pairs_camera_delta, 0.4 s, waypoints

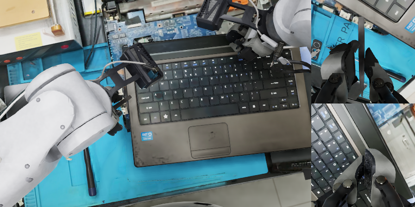R 150 -111 863, -37 9 92, 41 -88 25, 0. L -82 12 819, 11 1 99, 59 80 -7, 6. Camera 896, 0 -15 -99

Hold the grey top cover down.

R: position x=+4 y=-2 z=+0 rotation rx=+0.2 ry=+0.7 rz=-0.3 | L: position x=+10 y=-9 z=-5 rotation rx=-3.8 ry=-6.0 rz=+15.9 grip=-6
